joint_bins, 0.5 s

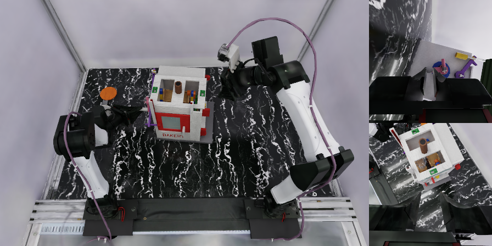R joints 18 90 105 -61 -32 -28, 327 -114 333, 40 69 -61, 87 -50 0, 49. L joints 8 112 35 58 42 -86, 413 229 90, 80 -56 -24, 27 -2 96, 16. Camera -183 11 959, 52 1 -86, 0 -100 -1

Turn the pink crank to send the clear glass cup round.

128 128 128 128 128 128 143 129 127 128 128 129 128 0
